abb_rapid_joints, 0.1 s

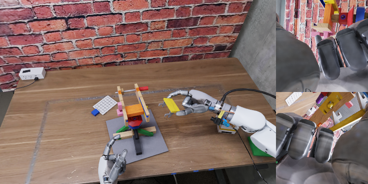R joints -65 -60 -8 -105 35 23 28, 457 -144 255, -20 93 -30, -97 -15 17, 73, tips -68 -125 232, -67 -213 232, -26 -147 133, -5 -150 127, 11 -158 120. L joints 99 8 19 -110 -21 -37 2, 345 71 219, 40 -80 45, 88 19 -44, 75, tips -84 126 218, -84 215 217, -34 149 119, -14 153 120, 4 157 115. Camera 41 66 873, 64 -10 -76, -15 -99 0
T_ROB_R: MoveAbsJ [-64.9,-60.5,-8.2,-104.6,35.4,22.8,28.1], vmax, fine, tool0;
T_ROB_R: g_MoveTo 73.3;
T_ROB_R: Set_thumb [-68.2,-124.6,232.1];
T_ROB_R: Set_index [-66.7,-212.8,232.1];
T_ROB_R: Set_middle [-26.2,-147.2,132.5];
T_ROB_R: Set_ring [-5.1,-150.0,127.0];
T_ROB_R: Set_little [11.4,-158.2,120.4];
T_ROB_L: MoveAbsJ [99.2,8.2,19.0,-110.5,-21.4,-37.3,1.7], vmax, fine, tool0;
T_ROB_L: g_MoveTo 75.3;
T_ROB_L: Set_thumb [-84.1,125.6,217.5];
T_ROB_L: Set_index [-84.0,214.7,217.2];
T_ROB_L: Set_middle [-33.8,149.3,119.4];
T_ROB_L: Set_ring [-14.3,153.1,119.5];
T_ROB_L: Set_little [3.8,157.1,114.7];

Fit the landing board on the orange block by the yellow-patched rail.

T_ROB_R: MoveAbsJ [-57.5,-58.5,-12.6,-102.8,28.6,19.9,27.4], vmax, fine, tool0;
T_ROB_R: g_MoveTo 30.8;
T_ROB_R: Set_index [-66.6,-212.7,232.1];
T_ROB_R: Set_middle [-26.2,-147.2,132.4];
T_ROB_R: Set_ring [-5.1,-149.9,127.1];
T_ROB_L: g_MoveTo 77.9;
T_ROB_L: Set_thumb [-84.0,125.8,217.6];
T_ROB_L: Set_index [-83.8,214.4,217.2];
T_ROB_L: Set_middle [-33.8,149.2,119.5];
T_ROB_L: Set_little [3.8,157.2,114.6];
